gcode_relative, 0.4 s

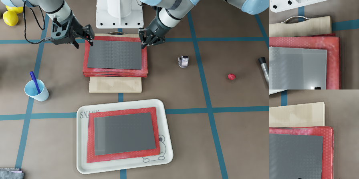R 322 -154 119, 1 28 -96, -5 -96 -28, 66. L 336 101 128, -2 -41 -91, 5 91 -41, 1. Camera 850 2 799, -41 7 -91, 6 100 5

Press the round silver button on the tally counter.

T1 G91 G1 X-0.1 Y0.1 Z-0.8 A0.0 B0.0 C0.0 S65.0
T2 G91 G1 X0.0 Y0.0 Z0.0 A0.0 B0.0 C0.0 S0.2
